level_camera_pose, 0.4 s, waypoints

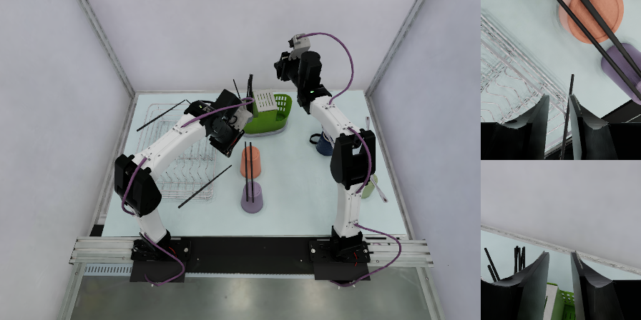R 130 665 799, -37 7 93, 93 10 37, 23. L -65 772 487, 26 93 27, 74 -1 -68, 22. Camera 960, -2 86 50, 100 2 0
R532666450463507593593510537023 L484693372526593527574499432022

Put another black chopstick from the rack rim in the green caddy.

L480699361508599509568501426023
